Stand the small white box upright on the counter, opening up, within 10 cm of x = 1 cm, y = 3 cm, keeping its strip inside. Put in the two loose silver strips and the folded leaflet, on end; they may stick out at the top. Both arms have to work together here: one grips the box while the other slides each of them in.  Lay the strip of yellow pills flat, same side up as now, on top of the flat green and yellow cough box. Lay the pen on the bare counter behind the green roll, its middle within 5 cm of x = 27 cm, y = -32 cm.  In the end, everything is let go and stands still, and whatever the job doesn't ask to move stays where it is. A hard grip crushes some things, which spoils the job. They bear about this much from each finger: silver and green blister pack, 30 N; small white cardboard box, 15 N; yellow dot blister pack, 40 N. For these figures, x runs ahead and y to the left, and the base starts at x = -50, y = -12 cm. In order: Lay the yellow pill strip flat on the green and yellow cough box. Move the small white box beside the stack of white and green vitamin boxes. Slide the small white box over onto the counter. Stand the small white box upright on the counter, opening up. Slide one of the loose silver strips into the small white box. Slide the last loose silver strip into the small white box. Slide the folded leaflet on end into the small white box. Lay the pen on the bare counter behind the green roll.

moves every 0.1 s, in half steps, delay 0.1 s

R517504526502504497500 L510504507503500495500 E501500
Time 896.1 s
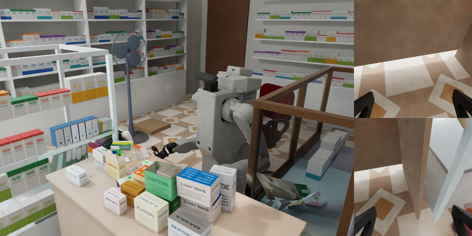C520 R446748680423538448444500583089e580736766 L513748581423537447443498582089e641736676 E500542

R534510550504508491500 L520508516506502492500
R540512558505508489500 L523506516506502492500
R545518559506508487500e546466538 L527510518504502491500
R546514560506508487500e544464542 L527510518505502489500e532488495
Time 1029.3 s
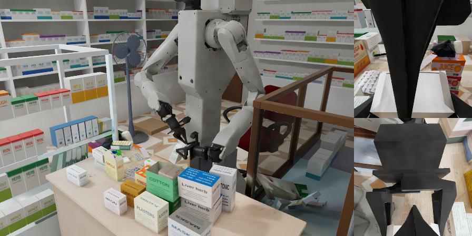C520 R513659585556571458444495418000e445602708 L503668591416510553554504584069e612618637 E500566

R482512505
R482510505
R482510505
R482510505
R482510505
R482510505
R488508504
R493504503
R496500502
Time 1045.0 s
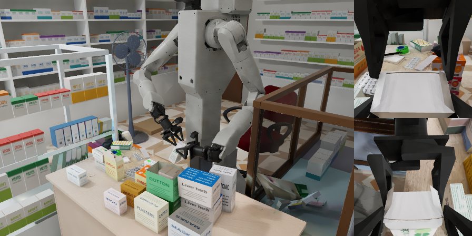C520 R503662590558570457444496417069e442601716 L503668591416509553554505584069e612618637 E500566

R504490498
R504490498
R503488499
R503488499
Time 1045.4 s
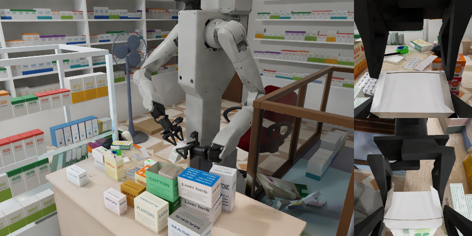C520 R503661590557570457444496417069e442601716 L503667591416509553554505584069e612618637 E500566

R506488499
R504488498
R506488499
R504490498
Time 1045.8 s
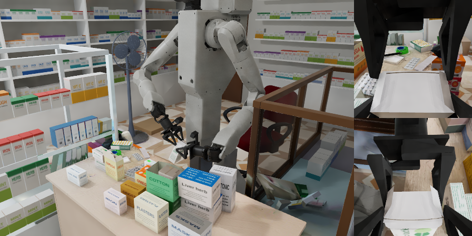C520 R503661591557571457443496418069e442600715 L503667591416509554554505584069e612618637 E500566

R505488496
R507488497
R504490498
R504490498
R504490498
R504490498
R504490498
R504490498
R503490499
R503492499
R504492498
R504492498
R504494498
R504494498
R504494498
R503494499
R504494498
R503494499
R503494499
R504492498
R504492498
R504490498
R504490498
R504488498
R504488498
R504488498
R507488497
R502492497 L500494500
R496506502 L496486499
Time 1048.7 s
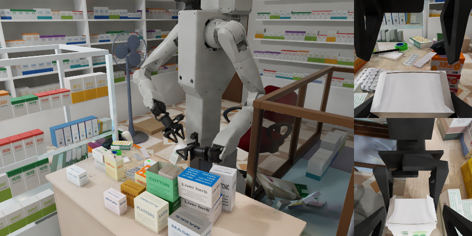C520 R505657589558568456444495417068e441600715 L503670591416511554554504584069e612618636 E500566

R493514507 L496488499
R493514507 L497492501
R491514506 L499494502
R491514506 L497494501
R493514507 L498494499
R494510506 L498494499
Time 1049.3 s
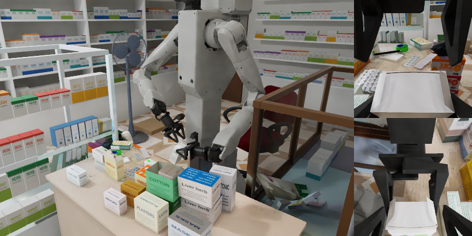C520 R505657589558568456444494417068e441600715 L503669591416510553554504584069e612618636 E500566

R497506505 L499494502
R499504502 L499494502
L499494502
L497494501
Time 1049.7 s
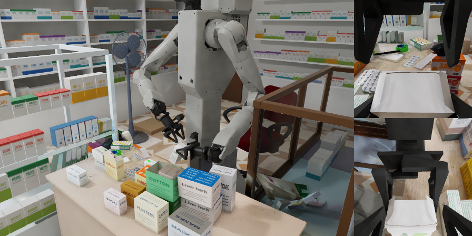C520 R505657589558569456444495417068e441600715 L503669591416510553554504584069e612618636 E500566

L500494500
L500496500
L500496500
R477486516 L499496502
R455472533 L499496502
R438466543 L499496502
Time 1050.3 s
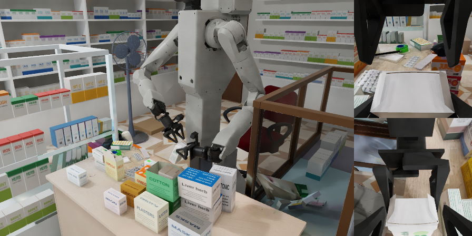C520 R504656592559569458445496417068e440599717 L503669591416510553554504584069e612618637 E500566

R424472539502504504500 L500496500
R425480537504504505500
R432488539504504505500
R433492540504504505500
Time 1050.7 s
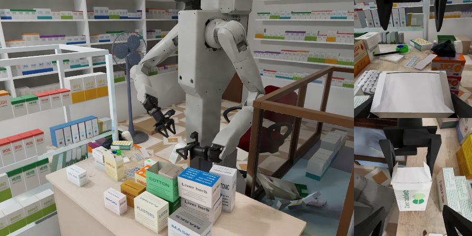C520 R491653599556571458443496418068e435594725 L503668591416510553554504584069e612618637 E500566

R430496541504504505500
R429498539504504505500e473458537
R453496524e479468522
R451494523502502504500 L496498502495500497500
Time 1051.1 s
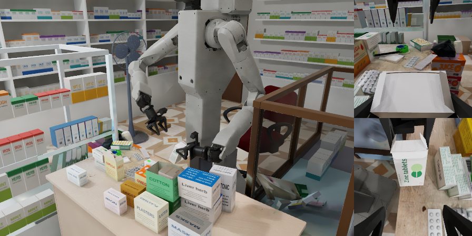C520 R476653607552575459441497420068e430587733 L503668591416510553554504584069e612618637 E500566

R444496530502502504500 L493498503493500493500
R437498538504502505500 L492498505492500490500
R451498528 L498500503497500493500
R448498528502504504500 L496502507492500490500
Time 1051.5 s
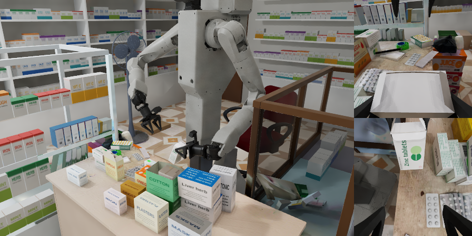C520 R467653613550577460440498420068e428583738 L502667591417515553554506584069e613617637 E500566

R446498534502502504500 L490502508488502485500
R438498540504502505500 L487500513486502481500
R453498529504504505500 L490498508490502489500
R452500533504504505500 L493498507489502488500
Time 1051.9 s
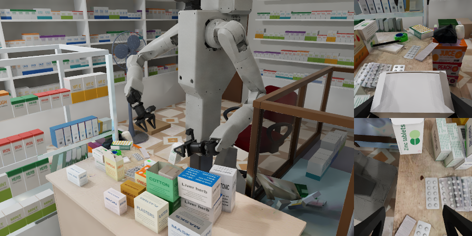C520 R458654620547579461438499421068e426579744 L499668592419528552556508583069e614617638 E500566

R454500541504502505500 L490502508488500482500
R443498551504502505500 L486500510483502479500
R455498535 L490496508489502488500
R456500538502504504500 L492498505489502488500
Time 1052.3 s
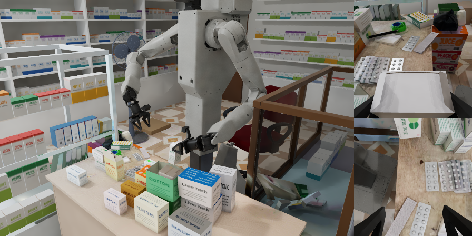C520 R450654627545581463437499422068e426575750 L497668594424541550558509581069e614616638 E500566

R453500546504502505500 L491502506488500482500
R448500554504502505500e493462536 L489502510483502479500
R459496538502502504500e494468524 L490496508490502489500
R457496536504504505500 L488498507487502484500
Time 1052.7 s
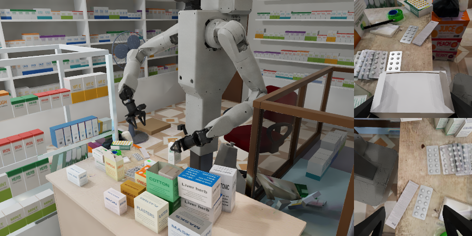C520 R442655636542584465436500423068e425571755 L495669596429553547560509580069e615616638 E500566

R455496540504504505500 L483504508479502474500
R471496526 L477504509472504470500
R485496512 L472500510473504473500
R497496501 L476506504473502473500
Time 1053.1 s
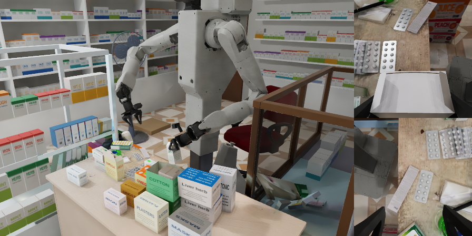C520 R437655641540585465434500425068e425567759 L493671598441570540562508578069e614617636 E500566

R502496497 L476508504473502473500
R502496497 L477508506474504471500
R501496498 L475506505474504471500
R501496498 L476506501473504473500
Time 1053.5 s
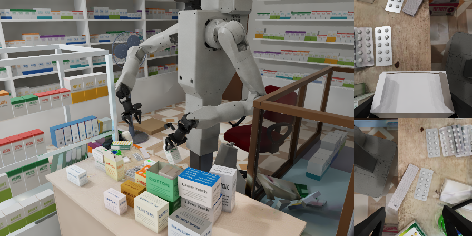C520 R436655641540585465434500425068e425567760 L489674601458587527566508575069e610619631 E500566

R498496499 L475510498473502473500
R498496499 L479516499473502473500
L482520495473502473500
L484524495474504471500
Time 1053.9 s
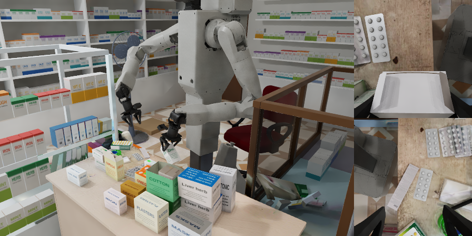C520 R436655641540585465434500425068e425567760 L486677603478597511569508572069e602621624 E500566

L486528493472502470500
L483530489471502471500
L482528491473502473500e433512507
L484528492473502473500e431512529
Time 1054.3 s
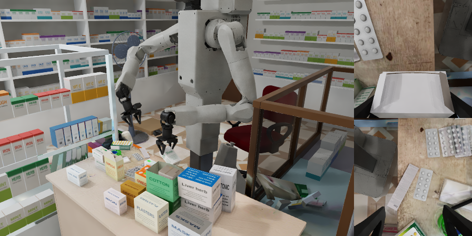C520 R436655641540585465434500425068e425567760 L485685603503599490573505568069e591624619 E500566

L479528503474502474500
L482528517482504476500
L483524503485502483500e447504552
L489512488488498492500e467502569
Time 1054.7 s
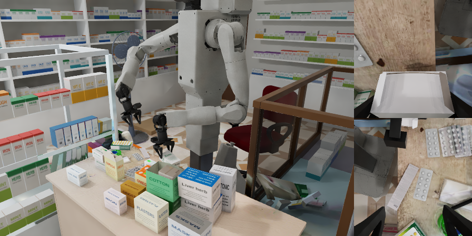C520 R436655641540585465434500425068e425567760 L483691605518596478575501566069e581626623 E500566

L493512500493498496500e477500571
L500518522
L502520518501502496500
L501514503e486496551
